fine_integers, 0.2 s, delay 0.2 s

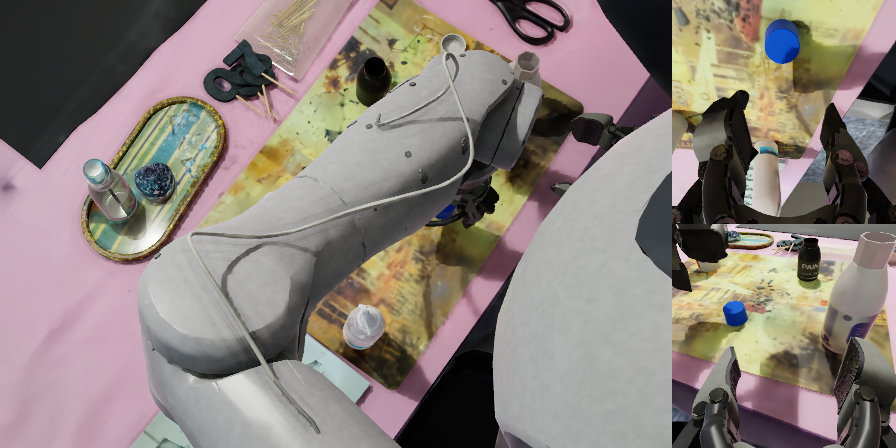R 148 -262 72, 96 27 -12, 27 -96 1, 81. L 229 -119 85, -1 -1 -100, -98 -21 1, 54. Camera 146 215 988, 18 -26 -95, -82 -57 0
14757,-26205,7185,-22051,-3205,-19623,8085,22930,-11905,8537,24388,-19635,-44,5384

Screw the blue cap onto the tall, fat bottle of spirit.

15162,-29886,6835,-22137,-2745,-19956,8166,23198,-13803,7136,25963,-17574,67,5381
